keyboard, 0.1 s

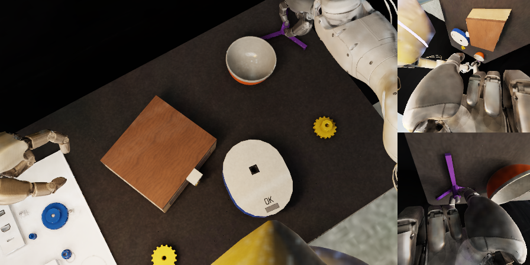R 229 917 581, -17 98 0, 0 0 -100, 16, tips -41 -81 193, -38 -106 196, -22 -78 99, -2 -81 93, 16 -87 81. L -234 656 146, 58 81 1, -1 0 100, 40, tips -46 72 192, -45 126 198, -20 79 100, 0 81 94, 18 85 83. Camera 955, 0 95 30, 100 0 0

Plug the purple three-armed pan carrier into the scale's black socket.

R> x16
